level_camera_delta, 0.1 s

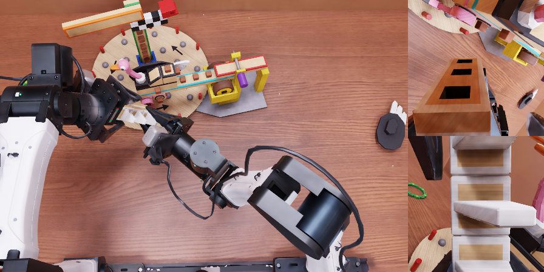R -116 723 294, -76 -1 65, 54 -58 61, 31. L -149 662 281, 52 79 31, 54 -59 60, 68. Camera 895, 1 95 33, 100 -1 0

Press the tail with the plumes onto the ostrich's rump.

R500497500501500501469 L502519502495498502501
